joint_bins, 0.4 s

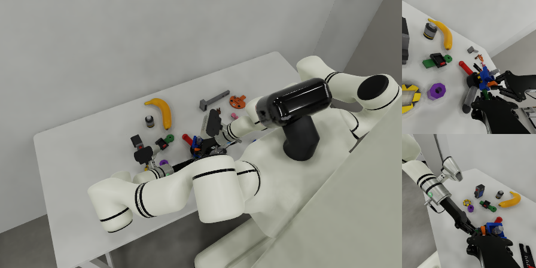R joints 61 108 -155 -100 23 59 55, 303 90 105, 37 45 -81, 78 -63 1, 11. L joints -24 -82 157 56 9 49 -101, 286 120 79, 20 -82 -53, -42 -56 71, 17. Camera -176 348 1035, 48 -27 -83, -49 -87 0

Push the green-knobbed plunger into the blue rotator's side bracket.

127 129 127 131 127 126 128 0 128 128 128 128 128 128 128 0
